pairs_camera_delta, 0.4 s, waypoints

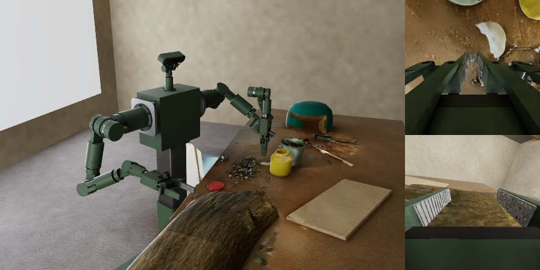R -59 232 1436, 80 27 -54, -58 14 -80, 85. L 346 101 2062, 0 94 34, -41 31 -86, 17. Base. Camera 841, 0 -94 -34

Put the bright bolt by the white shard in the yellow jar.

R: position x=+0 y=+0 z=+0 | L: position x=+53 y=-53 z=-126 rotation rx=-7.0 ry=-18.7 rz=-9.2 grip=-17 | base forward=+0 left=+0 turn_left=+0.0
